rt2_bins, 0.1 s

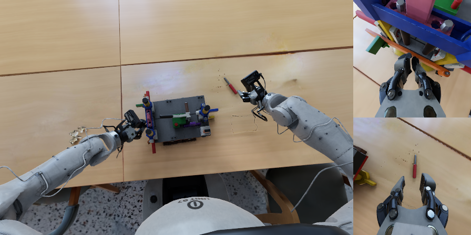R 512 -300 102, 64 35 -69, 50 -86 3, 41. L 391 167 72, 42 -70 -57, -85 -53 2, 0. Camera 238 32 909, 20 -2 -98, -9 -100 0

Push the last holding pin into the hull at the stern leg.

0 129 127 125 128 129 127 166 128 128 128 128 128 128 255
